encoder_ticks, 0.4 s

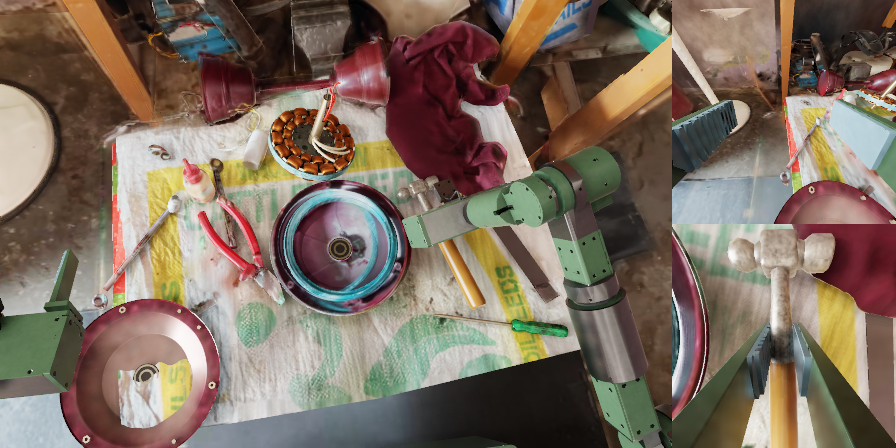R joints 129 -95 -107 -79 6 100 4, 533 -145 34, 29 7 -95, 26 -97 1, 18. L joints -70 -86 107 -142 20 56 -17, 464 395 189, 93 -1 -38, 0 -100 2, 86. Camera 287 72 743, 34 -7 -94, -11 -99 4
3511,972,827,1148,2119,3181,2099,18,1256,1070,3269,427,2276,2684,1855,86

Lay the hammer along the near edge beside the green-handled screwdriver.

3526,969,832,1121,2121,3215,2098,0,1256,1070,3269,427,2276,2684,1855,86
